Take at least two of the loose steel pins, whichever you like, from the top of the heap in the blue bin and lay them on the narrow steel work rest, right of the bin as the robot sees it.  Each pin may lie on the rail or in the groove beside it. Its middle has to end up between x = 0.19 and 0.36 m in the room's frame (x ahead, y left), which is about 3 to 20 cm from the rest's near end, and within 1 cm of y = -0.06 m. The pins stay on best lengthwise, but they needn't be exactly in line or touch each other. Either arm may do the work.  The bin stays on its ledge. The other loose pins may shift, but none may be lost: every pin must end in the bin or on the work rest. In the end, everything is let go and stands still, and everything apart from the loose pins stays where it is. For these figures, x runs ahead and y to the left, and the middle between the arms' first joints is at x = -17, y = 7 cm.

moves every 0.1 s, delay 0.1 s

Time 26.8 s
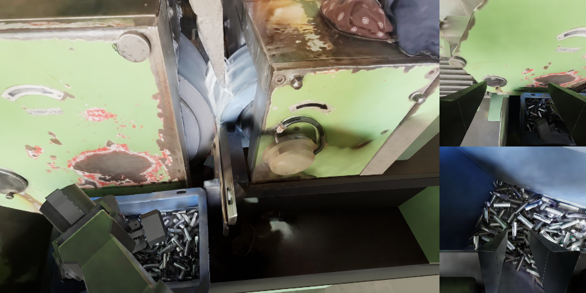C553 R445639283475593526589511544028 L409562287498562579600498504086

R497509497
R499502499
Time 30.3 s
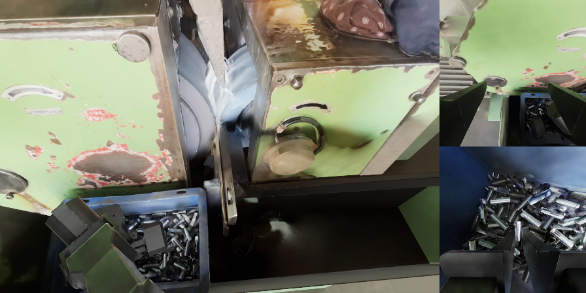C553 R445643282477593527592512536007 L409562287498562579600498504086

R530449512503507493492
R537440510503508492492
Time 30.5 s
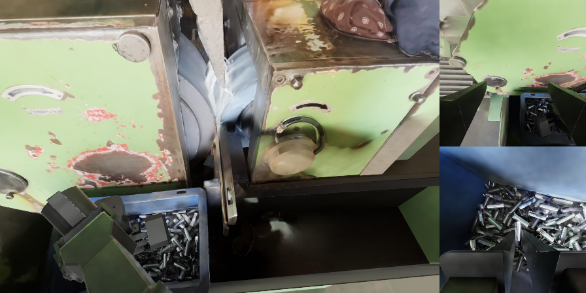C553 R449635284481594529594508534007 L409562287498562579600498504086

R541439506503508491492
R541443503503507492492
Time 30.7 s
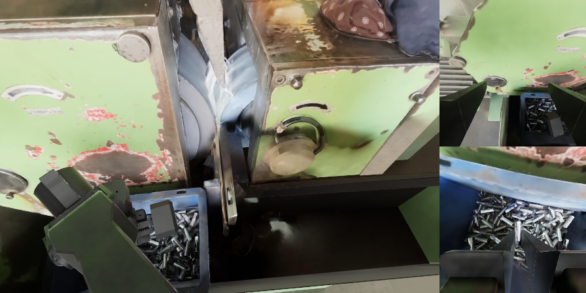C553 R456623286488594532596502529007 L409562287498562579600498504086

R535454500502505494492
R523471498501503496492
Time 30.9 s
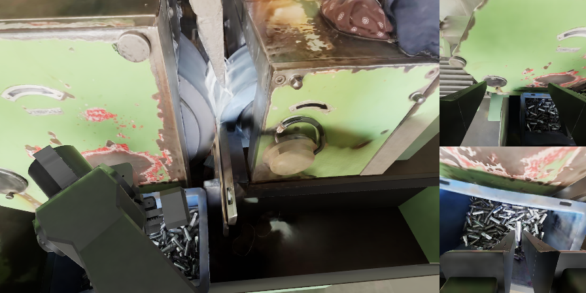C553 R464612287495594535597496524007 L409562287498562579600498504086

R509488499
R502498499
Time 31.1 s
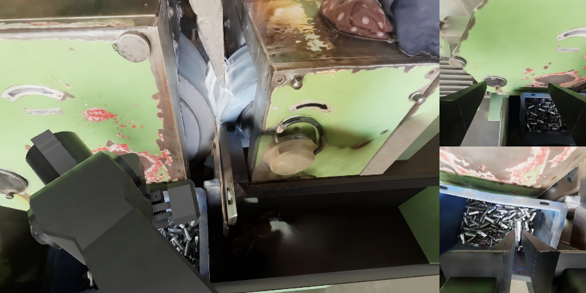C553 R468606287498594535597494523007 L409562287498562579600498504086

hold
hold
